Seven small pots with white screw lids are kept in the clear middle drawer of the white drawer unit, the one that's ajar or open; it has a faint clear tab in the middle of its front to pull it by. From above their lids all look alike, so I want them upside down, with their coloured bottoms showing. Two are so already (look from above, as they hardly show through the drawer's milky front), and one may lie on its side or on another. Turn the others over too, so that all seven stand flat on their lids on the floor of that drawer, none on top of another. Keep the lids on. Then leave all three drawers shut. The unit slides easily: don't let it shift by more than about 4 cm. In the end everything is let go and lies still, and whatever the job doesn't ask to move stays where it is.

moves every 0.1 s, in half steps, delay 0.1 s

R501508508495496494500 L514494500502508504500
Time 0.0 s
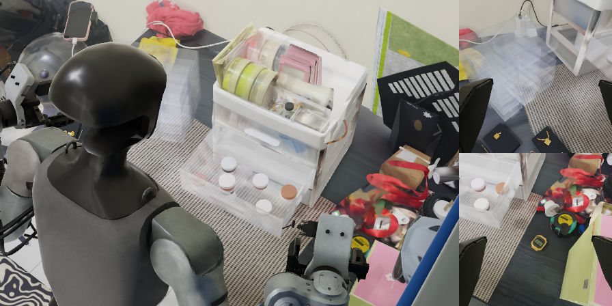C553 R539715366516558580597503478082e503712314 L429716445582526550553497415082e403725384

R504516514493492489500 L526490501503514508500
R508538533483480474495 L564476501508534519500
R509556547473470461494 L595466502513550527500e452460574
R507572562468458449491e507484491 L622460496518564532493e453444606
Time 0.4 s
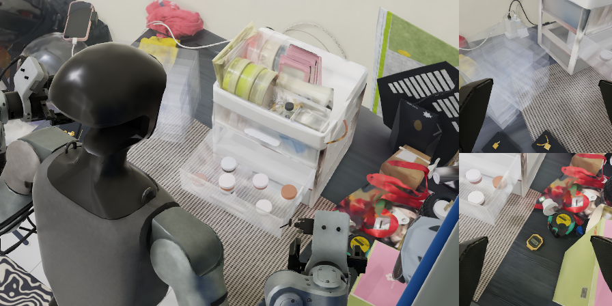C553 R540719369516561577599494484079e503712314 L436713445586531541542504409082e401723390

R505580566466452443494e517478492 L636462489518570532493
R493578565473448441490 L641466480522568532492
R485574562481448440492 L640474474526566531500
R463560546495448436487 L635490463530560533494
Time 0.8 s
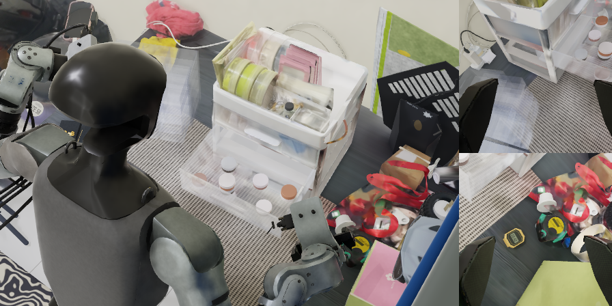C553 R541733379519570569591462514067e504709313 L460705443589545511499525403073e398711412

R447550534507450435491 L632498457538556534500
R426530524527450437487 L625514444544552535494
R416512521540450439491 L620526438548548537495
R406502523548446446488 L605546432551544541493
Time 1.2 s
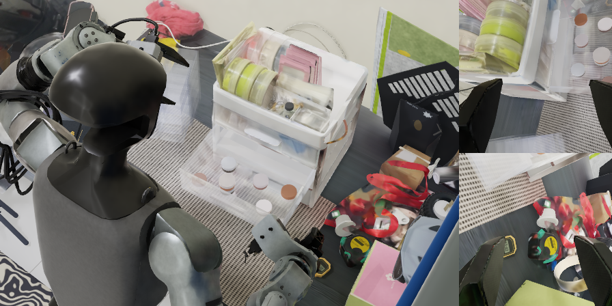C553 R533742383525559577565431532051e497708309 L484700435581559496461548421066e410696431

R402498525551444452492 L593558433555540546495
R403504531550438458490 L572568442556538548494
R407512532548436464494 L561562449555540546500
R414520538543434469492 L544560463549544543493
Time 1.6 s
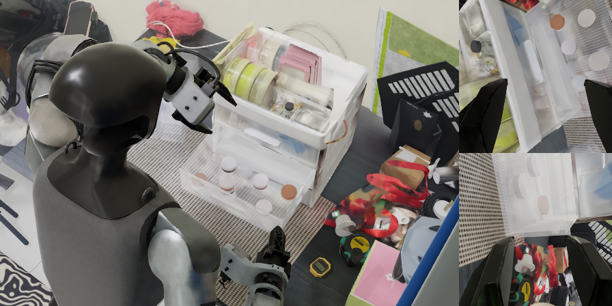C553 R519743387510528596530407524037e493709309 L500708420563578496429555456058e434684439

R419528535537436474494 L536552466543552542495
R431528530532442476493 L522544477534560538494
R441528527526450481500 L512538483528566537500
R456520517517464488500 L503530492520570532495
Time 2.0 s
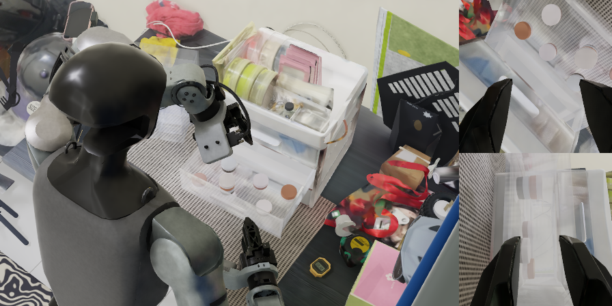C553 R507746395477506597505400507028e501716317 L505719413539592498408539495050e447678436

R469514510511476493500 L499524492515572527500
R482504502508488499500 L496516500512566519500
R490498503504494500500 L494516501508560517500
R496494502 L496508502505544511500
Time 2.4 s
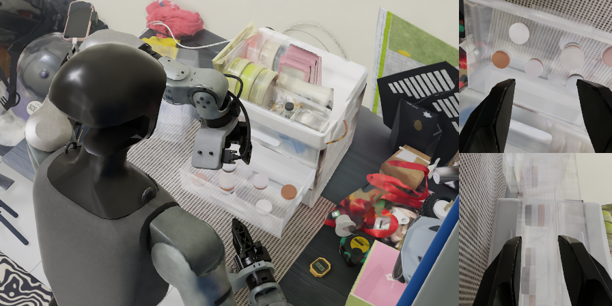C553 R503750396464502593500400502027e505718322 L503725411520598493409521535047e450679435

R496492504 L500502502505530506500e509484493
R498492504 L504494504504514500500e504478496
R498492504 L506490501502506498500
R498494504 L508488501
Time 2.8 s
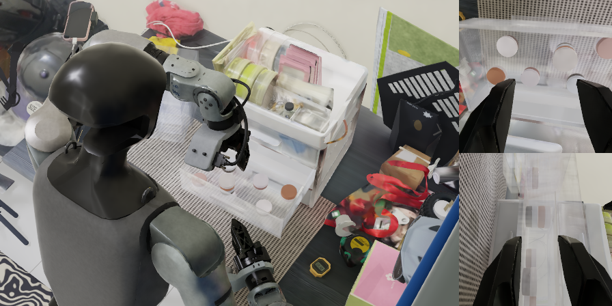C553 R502750396464502593499400502027e505718322 L501727411513599492415515550047e452678435

R500494504 L508486501
R500496502 L510484503
L508486501
L506490501
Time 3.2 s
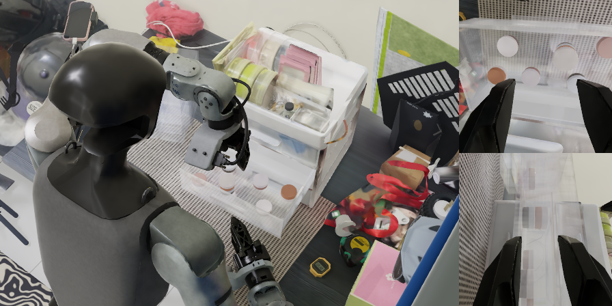C553 R502749397464501593500400501027e505718322 L502727412514599492415516551047e452678435

L504494500
hold
hold
hold
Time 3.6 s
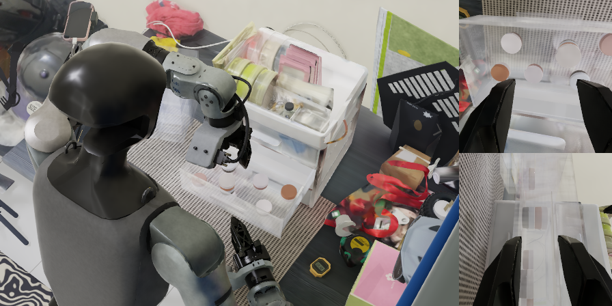C553 R502749397464501593500400501027e505718322 L503726412515599492415517550047e452677435

hold
R497492508
R496486517
R493480527
R494480533502502502500
R492482533
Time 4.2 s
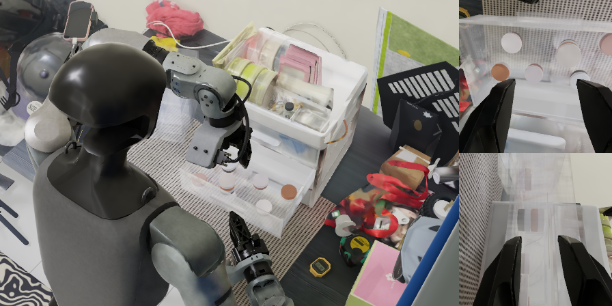C553 R501747399464501593500400501027e505719323 L503726412515599492415517550047e452677435

R491486531
R494492523
R496496517
R498502504
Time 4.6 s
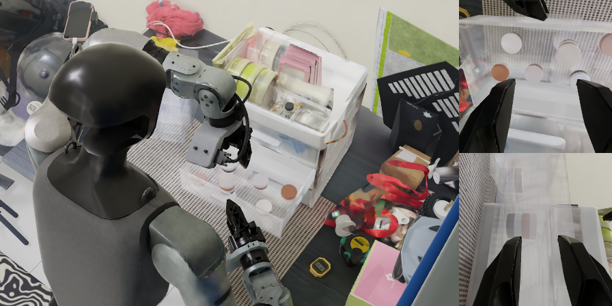C553 R500745404464501593500400501027e504720325 L503726412515599492415517550047e452677435

R502506500
R502506498502500500473
R500506500500500498473
R498502500500500498486
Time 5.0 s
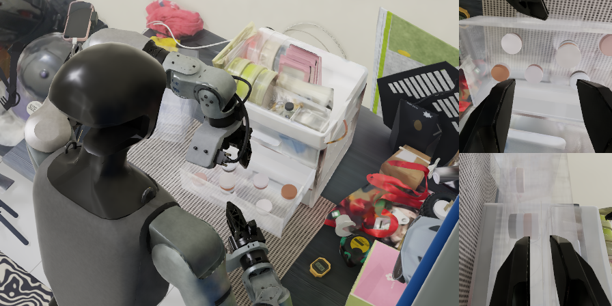C553 R500746404464500593501400501009e504720325 L503726412515599492415517550047e452677435

hold
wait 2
R495500492
R490500485
R488500481
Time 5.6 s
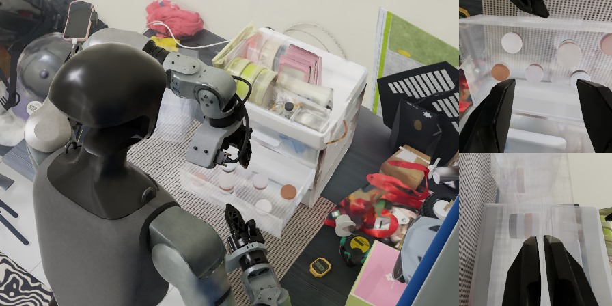C553 R500746403465500594501400501004e504720325 L503726412515599492415517550047e452677435

R490500483
R492500485
R492500487
R497500494
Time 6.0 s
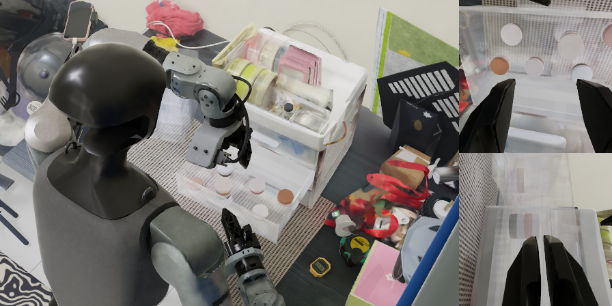C553 R498746401465500594500400501004e502720322 L503726412515599492415517550047e452677435

R502500502
R502500504
R502500504
R502500502500498500516
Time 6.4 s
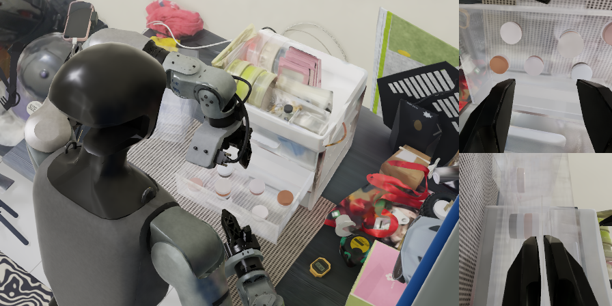C553 R498746401465500594500400500004e502719322 L503726412515599492415517550047e452677435

R502500502500498500516
R502500502500500500513
hold
hold
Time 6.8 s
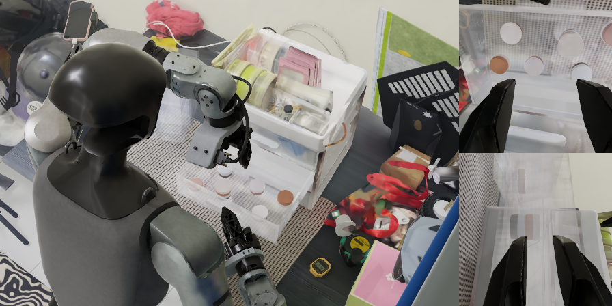C553 R498746401464501593500400501019e503719322 L503726412515599492415517550047e452677435

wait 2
R502500496
R501500492
R500500484
R501500476
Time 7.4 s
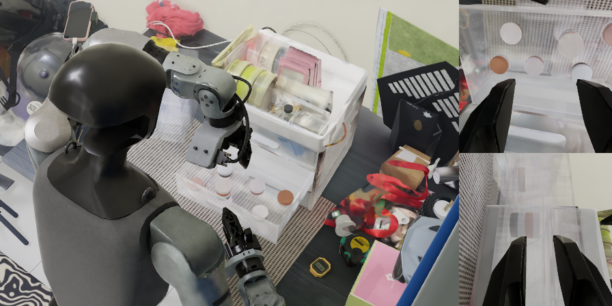C553 R498746400465500594500400501020e503719322 L503726412515599492415517550047e452677435

R501500476
R500500482
R499500490
R499500494
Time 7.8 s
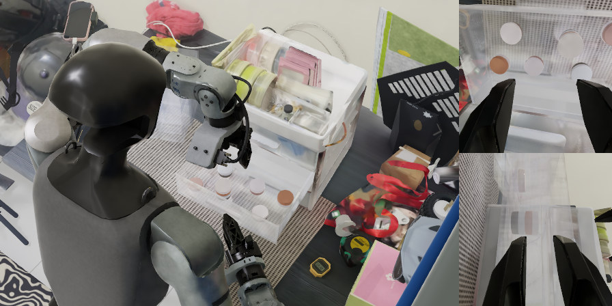C553 R499746397465500594501400500020e502718320 L503726412515599492415517550047e452677435

R500502496
R500502496
R498502496
R498504496
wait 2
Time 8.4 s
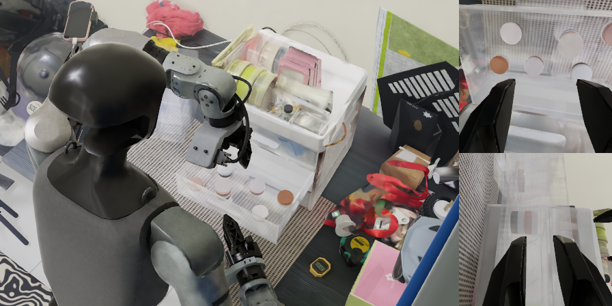C553 R499746397465500594500400500020e503717320 L503726412515599492415517550047e452677435

hold
hold
R501488494500498500505 L491516505505500508500
R501474490500498500505 L481532508510502517500
R502436480500496498506 L473546513515502525500
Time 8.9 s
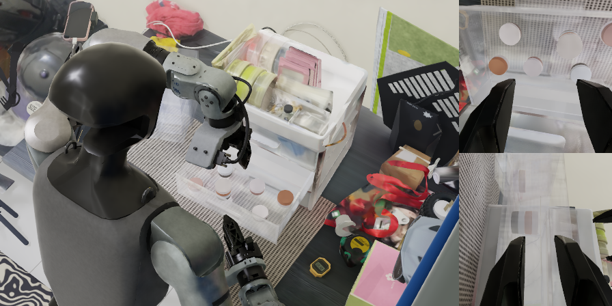C553 R499745396464501593499400501023e503716319 L502727411513599493415515551047e452677434

R501406474500494498500 L472550517517500526500
R509386475502492496506 L479536514510500517500e513494492
R517382486504492496500 L487522509505498509500e506486495
R544396513503490494508 L492510505
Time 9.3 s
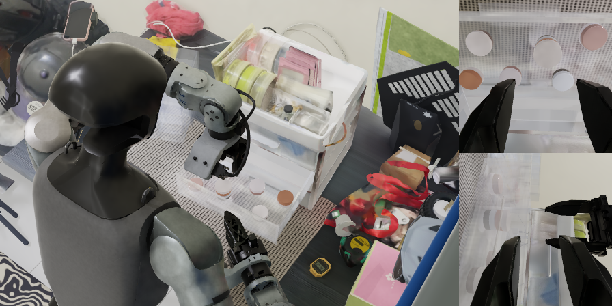C553 R500732390460505592496400504030e506707312 L498733413501600501415501553047e455678433

R566412535501486492507 L494508501
R586430551499486492510 L498504500
R594444552495490494507
R577462540496494498506 Le502486496
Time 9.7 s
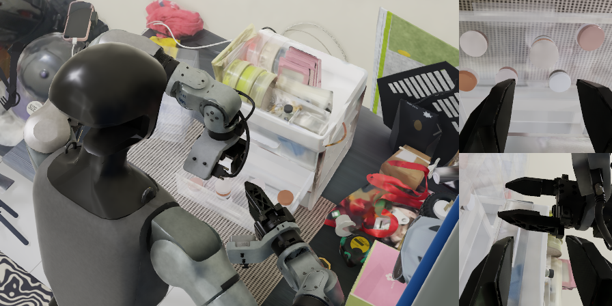C553 R510718396451508587488401503041e518698317 L498734414500600501415500552047e455676433

R557478526494498501500 Le504482496
R529492511
R517494504 L498504498
R508496501
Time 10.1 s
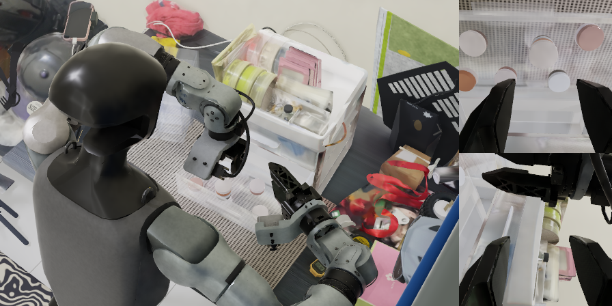C553 R518714400449511585488401506045e525696324 L498734414500600501415499552047e456674432

R506492503
R506492503
R506492503
R506492503
